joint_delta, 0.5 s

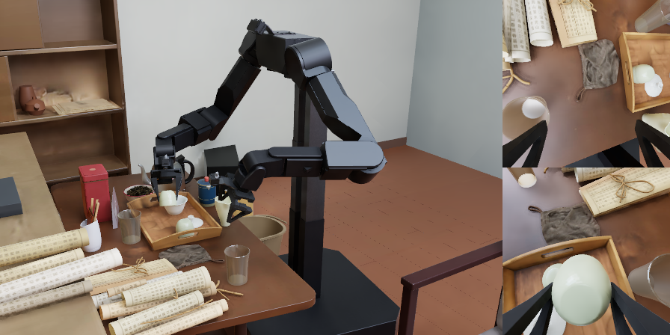R joints -32 10 44 -66 -24 47 40, 549 49 140, 12 67 -73, 98 -17 0, 56. L joints -13 -43 1 111 62 12 -63, 432 329 201, 41 -32 -85, -3 -94 34, 91. Torso joints 60. Base. Camera 850 1665 838, -33 -88 -34, -94 35 0

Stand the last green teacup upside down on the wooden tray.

R456444530568508476620487 L464466502488386506542501 B500500501
